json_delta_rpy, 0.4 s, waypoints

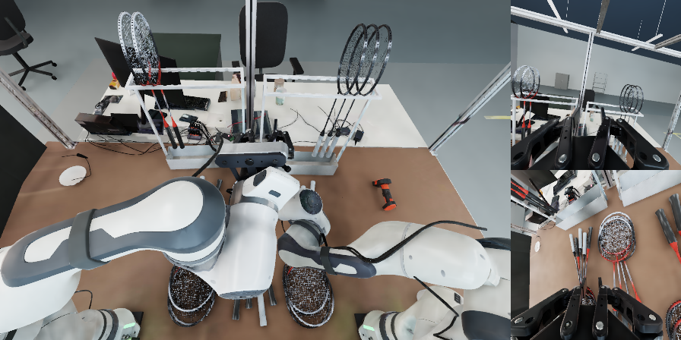R 385 6 291, 29 46 -84, -2 -88 -48, 28. L 393 -23 753, 99 -11 1, -11 -97 19, 47. Camera 6 8 1116, 58 -2 -81, 1 -100 3

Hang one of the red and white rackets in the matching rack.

{"right": {"position": {"x": 6.6, "y": 121.4, "z": -93.7}, "rotation": {"roll": 1.1, "pitch": 11.9, "yaw": -0.3}, "grip": 0.31}, "left": {"position": {"x": -41.4, "y": 54.6, "z": 1.8}, "rotation": {"roll": 11.1, "pitch": -21.1, "yaw": -8.2}, "grip": 0.52}}
